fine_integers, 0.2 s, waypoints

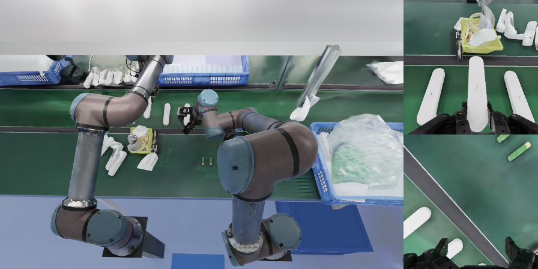R 514 39 97, 21 28 -94, -79 61 0, 88. L 709 299 82, -53 1 -85, 0 100 1, 31. Camera -127 -37 1010, 54 2 -84, 2 -100 -1
51357,3909,9652,-12363,25313,2263,8760,70938,29877,8188,-23,-25825,-101,3113

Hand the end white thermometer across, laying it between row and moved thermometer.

51360,3900,9650,-12354,25307,2261,8759,70919,29867,6510,-17,-25822,-84,0
